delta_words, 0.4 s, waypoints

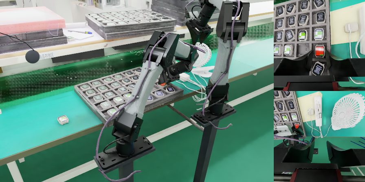R 317 343 1104, -23 91 36, 85 1 52, 47. L 142 534 1021, -56 58 60, 80 18 58, 46. Camera 584, 0 50 86, 100 0 0

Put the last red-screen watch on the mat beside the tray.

R right 0 tipaway 0 close 1 L left 5 down 16 away 1 tipnear 6 ccw 1 tipright 8 close 1
